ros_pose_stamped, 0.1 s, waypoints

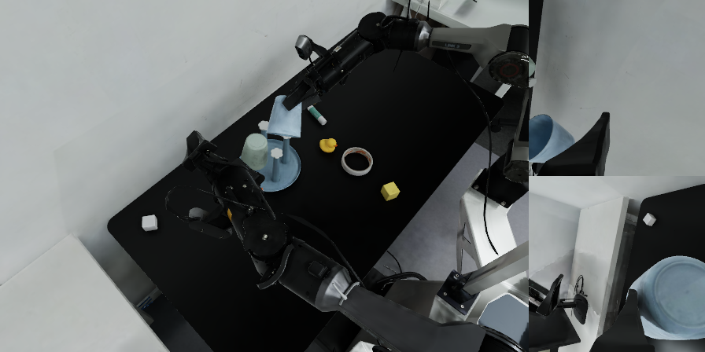R 447 -7 301, 25 82 -51, 17 -56 -81, 62. L 428 230 388, 90 -36 -25, 40 43 81, 100. Camera 136 430 885, 35 -38 -86, -74 -67 0
right_pose: {position: {x: 0.4471, y: -0.0069, z: 0.3013}, orientation: {x: -0.869, y: -0.017, z: -0.150, w: 0.471}}
right_gripper: {position: 0.0618}
left_pose: {position: {x: 0.4275, y: 0.2298, z: 0.3883}, orientation: {x: 0.500, y: 0.611, z: 0.183, w: 0.586}}
left_gripper: {position: 0.0999}

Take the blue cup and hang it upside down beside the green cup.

right_pose: {position: {x: 0.4542, y: -0.0161, z: 0.2912}, orientation: {x: -0.881, y: -0.072, z: -0.183, w: 0.430}}
right_gripper: {position: 0.0478}
left_pose: {position: {x: 0.4294, y: 0.2299, z: 0.3858}, orientation: {x: 0.500, y: 0.612, z: 0.181, w: 0.586}}
left_gripper: {position: 0.1004}
